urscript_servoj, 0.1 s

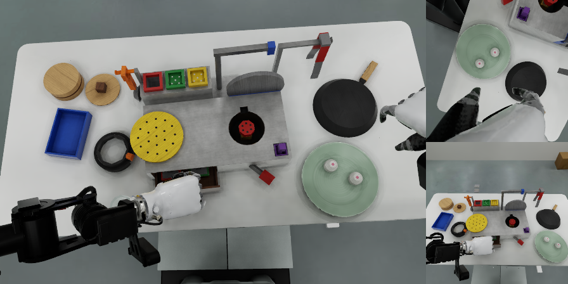R joints 78 -89 5 110 -93 21 14, 349 -332 210, 3 17 -99, 93 36 9, 49, tips 0 116 196, 2 181 210, -15 120 159, -37 126 155, -58 132 150. L joints -58 45 2 -115 148 -7 -2, 269 79 40, 19 -5 -98, 6 -100 6, 16, tips 6 110 200, 7 161 212, 18 115 159, 40 119 155, 62 123 151. Camera 146 -8 861, 30 2 -95, -5 -100 -4
servoj([1.3586, -1.5592, 0.0956, 1.9276, -1.6307, 0.3740, 0.2368]) # right
rq_move(125) # right
set_thumb([0.000, 0.116, 0.196]) # right
set_index([0.002, 0.181, 0.210]) # right
set_middle([-0.015, 0.120, 0.159]) # right
set_ring([-0.037, 0.126, 0.155]) # right
set_little([-0.058, 0.132, 0.150]) # right
servoj([-1.0043, 0.7822, 0.0432, -2.0056, 2.5765, -0.1210, -0.0332]) # left
rq_move(214) # left
set_thumb([0.006, 0.110, 0.200]) # left
set_index([0.007, 0.161, 0.212]) # left
set_middle([0.018, 0.115, 0.159]) # left
set_ring([0.040, 0.119, 0.155]) # left
set_little([0.062, 0.123, 0.151]) # left

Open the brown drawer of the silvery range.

rq_move(111) # right
servoj([-1.0443, 0.7997, 0.1790, -2.1340, 2.5889, -0.1501, 0.1117]) # left
rq_move(255) # left
